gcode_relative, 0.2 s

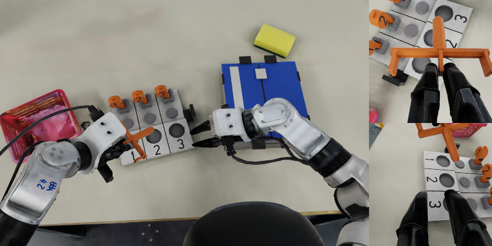R 295 20 117, -3 88 -48, 97 14 21, 21. L 288 172 119, 45 -49 -75, -81 -58 -11, 4. Camera 76 54 682, 41 -2 -91, -4 -100 0

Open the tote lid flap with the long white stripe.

T1 G91 G1 X-0.6 Y-8.6 Z-4.4 A2.2 B0.9 C-5.3 S14.9
T2 G91 G1 X7.1 Y26.1 Z1.2 A0.0 B0.9 C5.9 S0.0
